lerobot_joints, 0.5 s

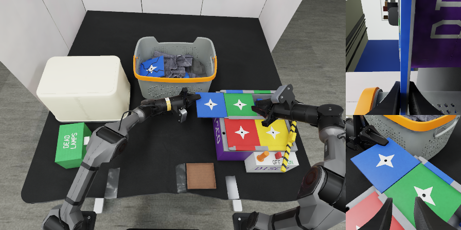R joints -30 97 -74 58 70 -99, 397 -328 237, 54 62 -57, 75 -66 -1, 22. L joints -27 152 -116 65 -51 39, 502 -130 131, 30 -95 -4, 0 5 -100, 7. Camera -4 -7 857, 50 -2 -87, 1 -100 2
{"right_j1.pos": -30.1, "right_j2.pos": 96.9, "right_j3.pos": -73.7, "right_j4.pos": 58.0, "right_j5.pos": 69.5, "right_j6.pos": -99.3, "right_grip.pos": 22, "left_j1.pos": -26.6, "left_j2.pos": 152.5, "left_j3.pos": -116.0, "left_j4.pos": 64.7, "left_j5.pos": -50.9, "left_j6.pos": 38.7, "left_grip.pos": 7}

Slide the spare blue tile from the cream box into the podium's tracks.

{"right_j1.pos": -30.1, "right_j2.pos": 96.9, "right_j3.pos": -73.7, "right_j4.pos": 58.0, "right_j5.pos": 69.5, "right_j6.pos": -99.3, "right_grip.pos": 22, "left_j1.pos": -27.9, "left_j2.pos": 156.5, "left_j3.pos": -122.9, "left_j4.pos": 65.9, "left_j5.pos": -49.4, "left_j6.pos": 35.1, "left_grip.pos": 0}
